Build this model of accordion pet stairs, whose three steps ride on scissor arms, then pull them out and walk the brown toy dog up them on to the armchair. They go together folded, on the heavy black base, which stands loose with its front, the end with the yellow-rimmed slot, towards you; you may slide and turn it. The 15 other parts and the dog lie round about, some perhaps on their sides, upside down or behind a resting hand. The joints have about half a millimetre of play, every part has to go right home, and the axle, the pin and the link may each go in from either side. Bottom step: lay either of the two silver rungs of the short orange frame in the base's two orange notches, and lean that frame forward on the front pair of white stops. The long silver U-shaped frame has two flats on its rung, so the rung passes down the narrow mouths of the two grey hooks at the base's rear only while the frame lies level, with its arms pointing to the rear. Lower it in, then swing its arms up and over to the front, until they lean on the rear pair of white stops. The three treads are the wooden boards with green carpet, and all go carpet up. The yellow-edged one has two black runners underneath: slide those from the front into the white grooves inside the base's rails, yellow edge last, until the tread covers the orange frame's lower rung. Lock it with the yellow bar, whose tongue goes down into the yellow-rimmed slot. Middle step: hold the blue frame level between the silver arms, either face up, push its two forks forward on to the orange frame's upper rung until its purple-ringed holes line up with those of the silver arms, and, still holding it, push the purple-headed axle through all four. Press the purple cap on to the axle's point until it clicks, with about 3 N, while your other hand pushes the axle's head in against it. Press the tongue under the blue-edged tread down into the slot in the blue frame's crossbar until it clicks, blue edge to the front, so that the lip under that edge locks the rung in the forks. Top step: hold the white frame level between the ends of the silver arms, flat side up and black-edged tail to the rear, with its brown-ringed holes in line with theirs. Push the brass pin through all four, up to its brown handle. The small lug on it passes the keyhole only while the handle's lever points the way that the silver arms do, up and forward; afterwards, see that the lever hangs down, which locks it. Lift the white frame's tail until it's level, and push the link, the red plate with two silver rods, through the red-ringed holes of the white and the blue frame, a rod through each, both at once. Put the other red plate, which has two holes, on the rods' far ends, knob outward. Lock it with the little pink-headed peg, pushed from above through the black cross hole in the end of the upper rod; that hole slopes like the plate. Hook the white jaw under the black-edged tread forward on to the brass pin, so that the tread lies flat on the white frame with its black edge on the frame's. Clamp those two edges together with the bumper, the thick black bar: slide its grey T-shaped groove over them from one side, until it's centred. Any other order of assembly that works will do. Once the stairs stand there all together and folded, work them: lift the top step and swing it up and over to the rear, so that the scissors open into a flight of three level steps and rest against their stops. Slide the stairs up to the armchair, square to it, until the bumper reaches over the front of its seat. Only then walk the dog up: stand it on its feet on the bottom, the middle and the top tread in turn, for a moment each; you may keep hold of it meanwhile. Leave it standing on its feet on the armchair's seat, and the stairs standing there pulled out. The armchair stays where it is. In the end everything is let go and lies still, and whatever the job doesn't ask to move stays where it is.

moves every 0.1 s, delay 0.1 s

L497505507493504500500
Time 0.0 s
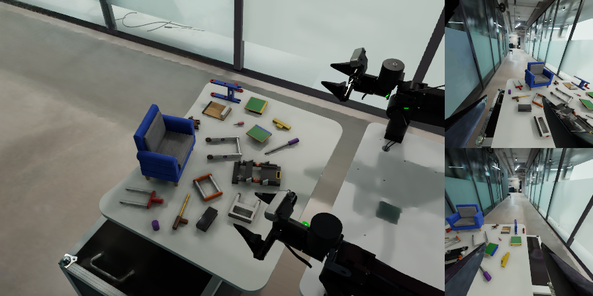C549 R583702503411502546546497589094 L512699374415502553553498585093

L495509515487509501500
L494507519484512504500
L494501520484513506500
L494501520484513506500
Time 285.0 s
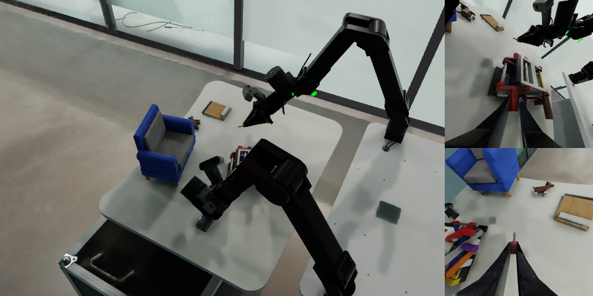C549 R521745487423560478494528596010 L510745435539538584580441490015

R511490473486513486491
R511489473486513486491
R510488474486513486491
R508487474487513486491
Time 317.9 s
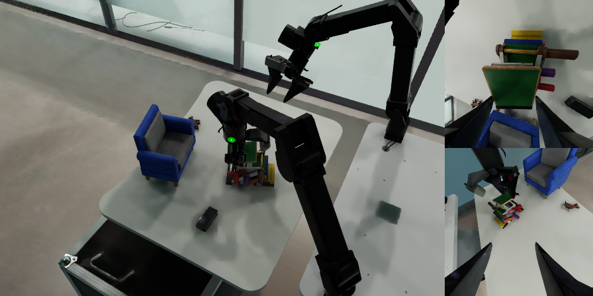C549 R543714488446563443438516577074 L514734449511597520493521402070

R496502503510494511500
R497500502505497506500
R497499502503499503500
R498499502
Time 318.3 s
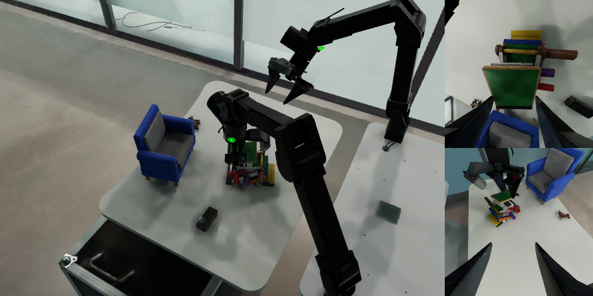C549 R543715488443561445432502573074 L514734449511597520493520402070

R498499502
R498500502
R499500501
hold
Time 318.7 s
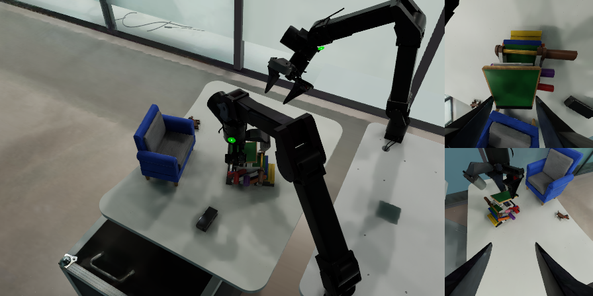C549 R542715489443561445431501573074 L514734448511597519493520402070

hold
hold
hold
L501499500500500503490
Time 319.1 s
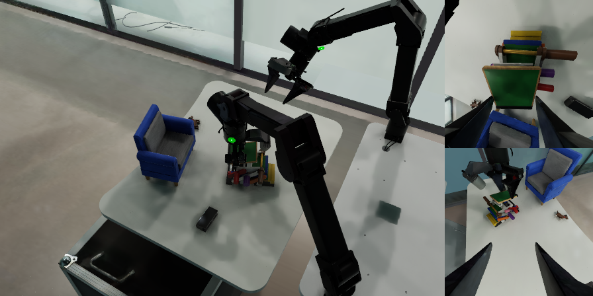C549 R542715489442561446432500573074 L514734448512597519493520402070

L501498500501500506490
L501495502502500509490
L499493504503499510490
L498497504502499507490
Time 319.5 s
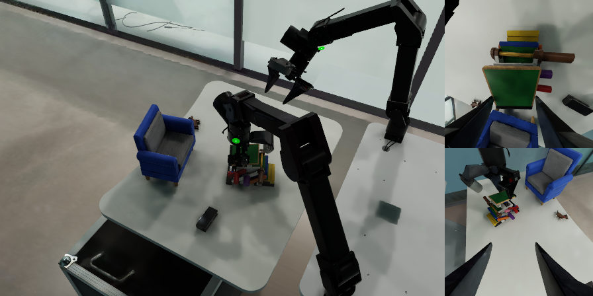C549 R542715489442561446432500573074 L515734448505598518491519402070

L498501503502499504490
L497502502
L498502502
L498501503
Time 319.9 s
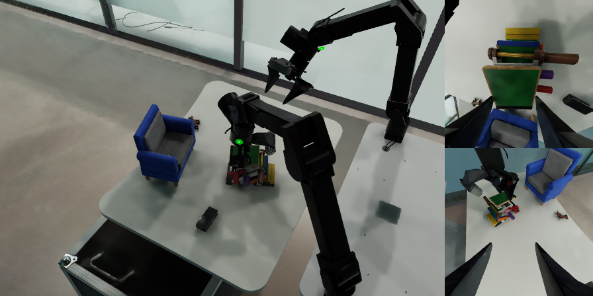C549 R542715489442561446431500573074 L515736448501598519490519402070

L499502503
L498500503
L498499503
L498499501
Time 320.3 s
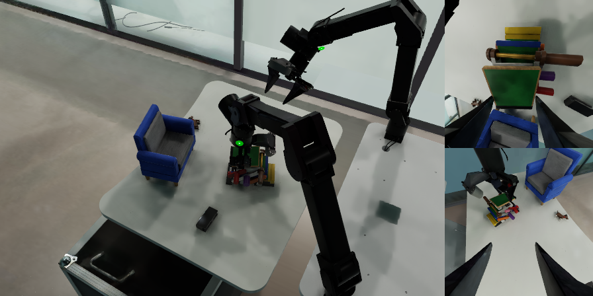C549 R542715489442561446431500573074 L516737448501598519490519402070

L498499499
L497498497
L497497496
L498498495
